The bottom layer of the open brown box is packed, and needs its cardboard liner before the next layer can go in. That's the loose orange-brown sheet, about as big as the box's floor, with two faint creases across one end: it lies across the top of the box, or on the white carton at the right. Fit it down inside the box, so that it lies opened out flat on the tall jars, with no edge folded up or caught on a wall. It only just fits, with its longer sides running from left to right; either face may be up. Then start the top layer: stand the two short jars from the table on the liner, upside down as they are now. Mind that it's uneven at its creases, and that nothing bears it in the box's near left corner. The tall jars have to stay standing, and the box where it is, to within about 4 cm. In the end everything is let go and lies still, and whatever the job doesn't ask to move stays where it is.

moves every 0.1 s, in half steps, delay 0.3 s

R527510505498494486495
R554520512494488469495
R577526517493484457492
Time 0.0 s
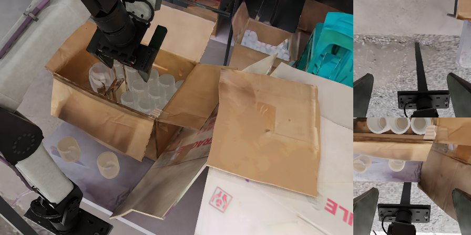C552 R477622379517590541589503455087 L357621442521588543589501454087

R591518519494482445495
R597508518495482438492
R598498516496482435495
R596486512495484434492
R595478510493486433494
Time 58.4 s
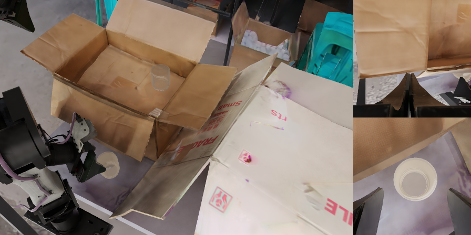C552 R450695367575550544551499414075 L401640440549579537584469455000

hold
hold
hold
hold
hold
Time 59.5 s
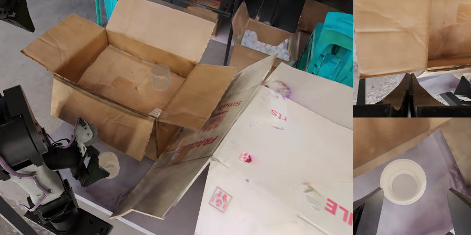C552 R453698365577549541549496413075 L401640440549579537584469455000

R489530529505494506500
R488524532508494507500
R488522532508496507500
R494526525505496506500
R491520524505496506500
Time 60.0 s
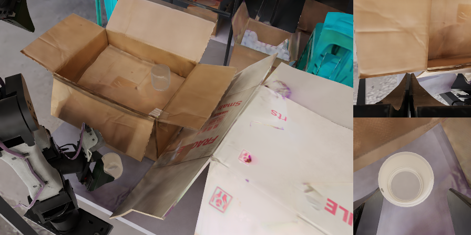C552 R455705365578549540549494413075 L401640440549579537584469455000

R490518525506496508500
R490518525506494508500
R493522523503494507500
R494522520503494507500
R489518523503494507500
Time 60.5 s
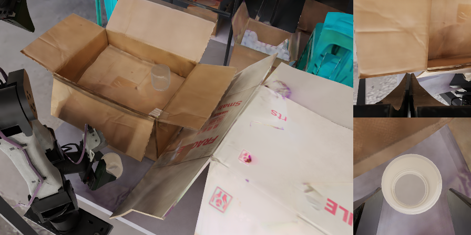C552 R456708367577548541549496413075 L401640440549579537584469455000

R485512525506494508500
R484510523506494508500
R484508518503496507500
R487510515502496508500
R486510513501496506500
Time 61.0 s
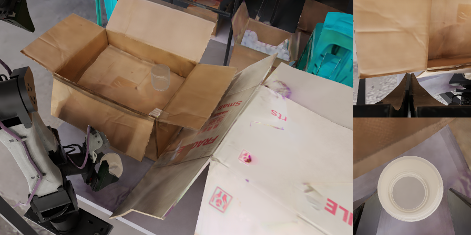C552 R457710368577548541549496413075 L401640440549579537584469455000

R489508514503496505500
R490504511503498505500
R493500512
R495498509
R495498509
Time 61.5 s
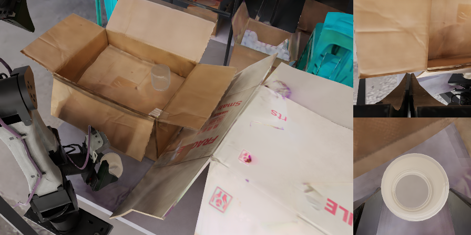C552 R456711368576549542550496414075 L401640440549579537584469455000

R496496506
R498498505
hold
hold
hold
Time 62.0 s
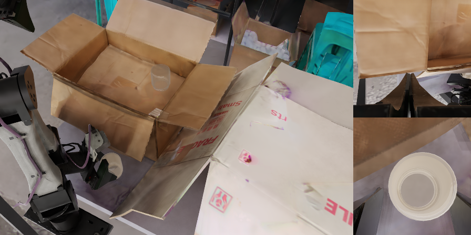C552 R455711370575550543551498414075 L401640440549579537584469455000

R508498498
R513498499
R517498499
R515500495
R514500496
R508500498
R505500497
hold
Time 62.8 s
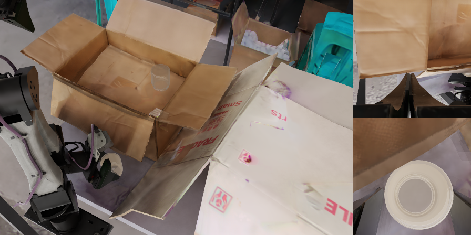C552 R457711370576550542550498413075 L401640440549579537584469455000

R504502494
R503502492
R504502489
R503502492
R503502496
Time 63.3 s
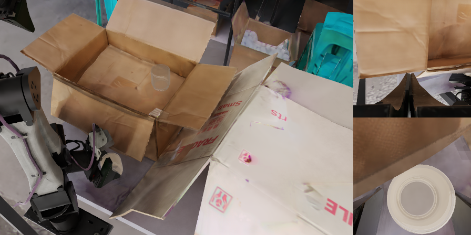C552 R458710371575550543550499414075 L401640440549579537584469455000

hold
hold
hold
hold
hold
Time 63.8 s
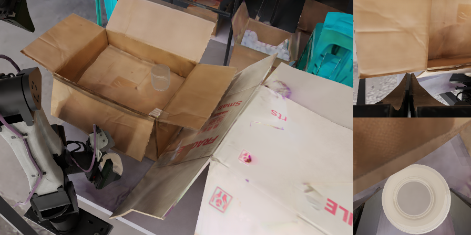C552 R458711370575550543551499414075 L401640440549579537584469455000

R500502496499500498471
R501502497499500498471
R501502497499500498483
R499500498500500500489
R499500498500500500489
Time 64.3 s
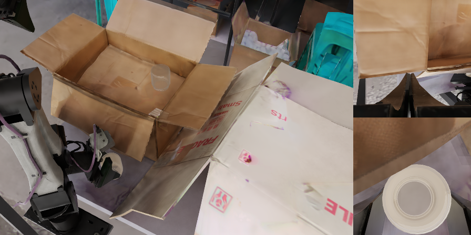C552 R458711370575550543551499414061 L401640440549579537584469455000

R499500498498500501489
R491496495
R483490492
R473484490
R469480490
R463480487
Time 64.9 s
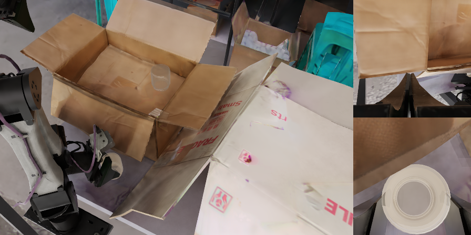C552 R458711369575550543551499414058 L401640440549579537584469455000

R462480476499506494490
R466466470500506491490
R479456464499508489490
R501416464498504486490
R516382473499500487490
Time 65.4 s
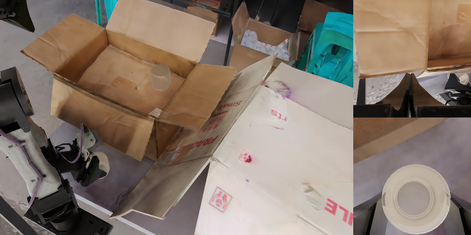C552 R447709370570553547554502416058 L401640440549579537584469455000

R520354482499494487490
R524348480492488484490
R531352477484484476490
R535354475483480473490
R542356491483478473490
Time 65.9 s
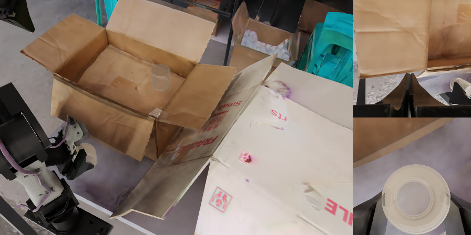C552 R442694369568553551554511417058 L401640440549579537584469455000

R550358507485476474490
R560360534486474476490
R560364552487468477490
R548374575490462483490
R536376596497454488490
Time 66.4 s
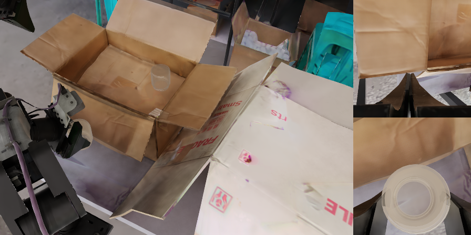C552 R445668371564552556562508422058 L401640440549579537584469455000

R528394606503456492490
R523410611508460494490
R518430609509464496490
R520442608514468498490
R526442612522472499490
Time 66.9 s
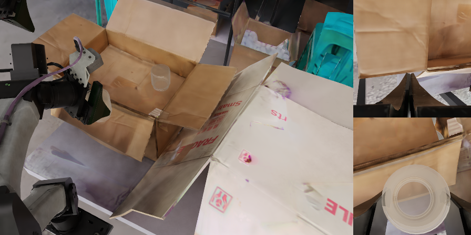C552 R458650381561554558570497429058 L401640440549579537584469455000

R529438614526476499490
R522434598528480498490
R523434600528482498490
R528434602530484497490
R538436615530484497490
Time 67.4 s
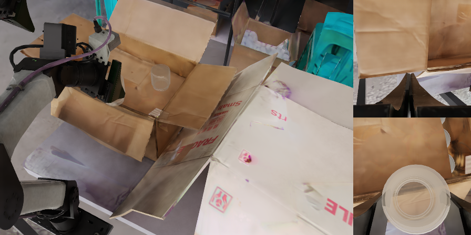C552 R464652396553560560578492438058 L401640440549579537584469455000

R530438596527486496490
R529446595529484495490
R530454596529484495490
R531456589529486495490
R522474576528488494490
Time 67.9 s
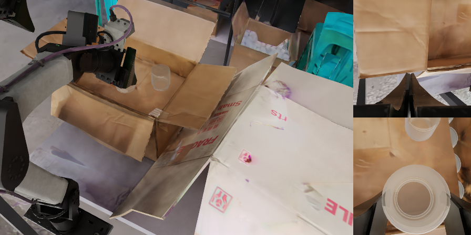C552 R470654408548561563582494443058 L401640440549579537584469455000

R515484564530490493490
R511506552530492493490
R509534538524494495490
R506520532522496494490
R508506536523496493490
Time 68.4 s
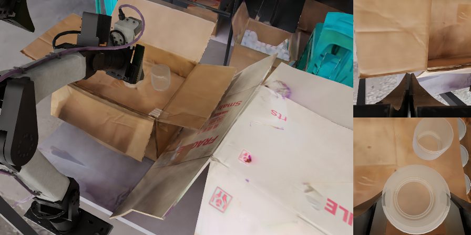C552 R474660417545559567584496446058 L401640440549579537584469455000

R508492540528496494490
R509496538526496494490
R507496534523496493490
R507488534523496493490
R508480536523496493490
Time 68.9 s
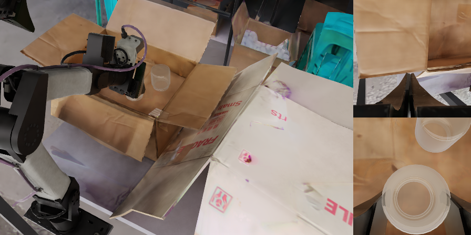C552 R473673416545560566584496446058 L401640440549579537584469455000

R507480534522496494490
R506484531520496495490
R504488527516496497490
R504494522514496498490
R503500521513496499490
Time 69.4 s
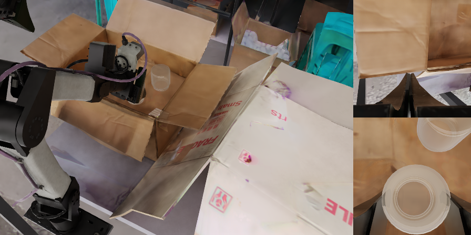C552 R474677417546557568584497446058 L401640440549579537584469455000

R501504517510496498490
R501504515506496499490
R501504511
R499504507
R499504507
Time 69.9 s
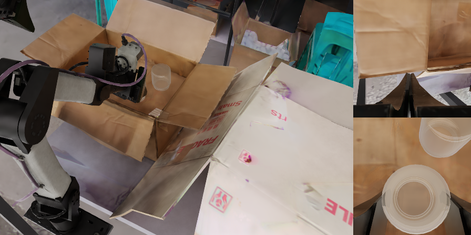C552 R474677419546553571584498446058 L401640440549579537584469455000

R499504507
R499504507
R498504505
R499504503
R498504501
R498504501
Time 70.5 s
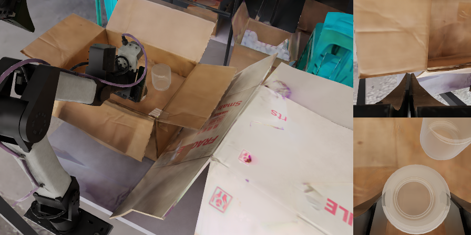C552 R475677420547551572584499446058 L401640440549579537584469455000

hold
R497504499
R497504499
R497502499
R497504499
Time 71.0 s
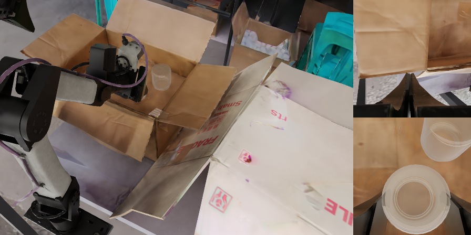C552 R475677421546551573585499447058 L401640440549579537584469455000

R497504499
hold
R497502499500500500523
R497502499500500500523
R500498500500500500517
R503480507505502497500
R504474509507502497500
R506474508507502497500
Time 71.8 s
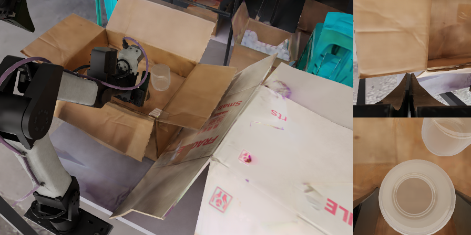C552 R474681419545554572585499448079 L401640440549579537584469455000

R502448504507502497500
R500420500507502497500
R497394495507502497500
R500386491505502497500
R497390475496500502500
R494398459486500507500
